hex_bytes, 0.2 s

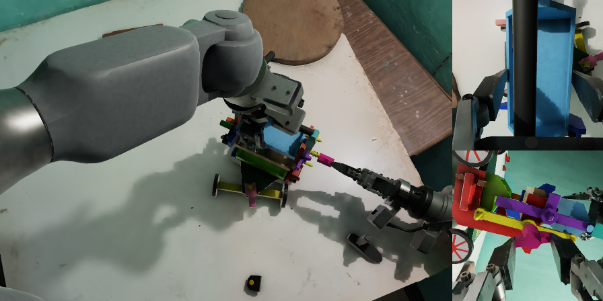R 219 803 255, -91 -8 41, -10 -91 -40, 38. L 86 722 297, 31 95 5, -44 19 -88, 65. Camera 922, 0 94 33, 100 0 0

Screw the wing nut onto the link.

8037FF81F800800800FFF800800800800800800B9E
